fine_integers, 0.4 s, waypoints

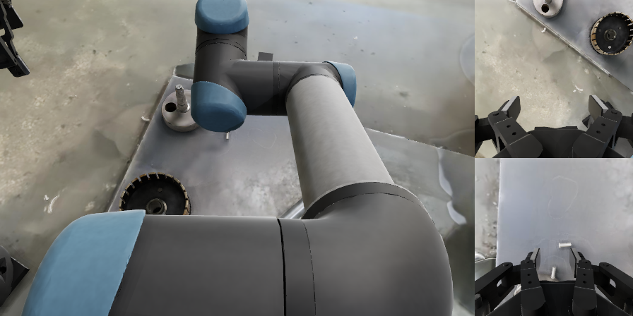R 510 104 54, 1 0 -100, -93 -38 -1, 38. L 325 338 309, 0 -1 -100, -65 -76 1, 85. Camera 144 -141 784, 37 22 -90, 52 -86 0
51045,10365,5377,-26054,17480,-94,3849,32547,33802,30871,29344,-10944,89,8493

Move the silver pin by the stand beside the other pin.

50253,12898,4868,-25433,18539,-2,3834,32543,33803,30864,29344,-10944,87,8491
